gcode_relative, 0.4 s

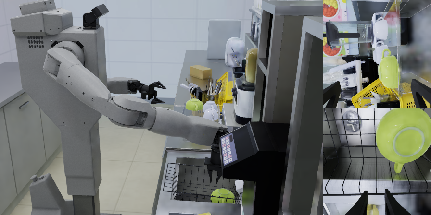R 683 -348 82, -8 -7 -99, 99 -9 -8, 22. L 418 374 232, 89 -42 -14, -13 5 -99, 89. Base. Head 0 55. Camera 544 -1714 915, -6 94 -34, 100 7 0

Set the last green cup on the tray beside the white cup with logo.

T1 G91 G1 X46.5 Y-9.6 Z-33.8 A-3.1 B0.2 C-1.3 S21.7
T2 G91 G1 X0.0 Y0.0 Z0.0 A0.0 B0.0 C0.0 S89.7
